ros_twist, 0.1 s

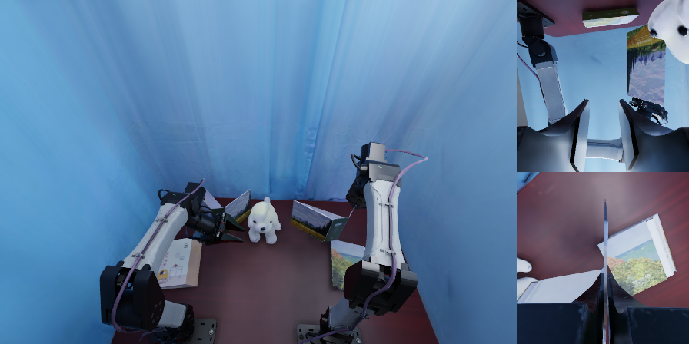R 338 -320 262, 41 -26 -87, -56 -83 -2, 2. L 229 62 223, -2 -74 -67, 99 -11 10, 31. Camera -115 -22 881, 69 4 -72, 5 -100 -1

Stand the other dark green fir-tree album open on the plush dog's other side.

right_twist: {linear: {x: 0.067, y: 0.017, z: -0.060}, angular: {x: 0.11, y: 0.21, z: -0.23}}
right_gripper: {position: 0.000}
left_twist: {linear: {x: 0.003, y: -0.001, z: -0.002}, angular: {x: 0.00, y: 0.00, z: 0.00}}
left_gripper: {position: 0.032}
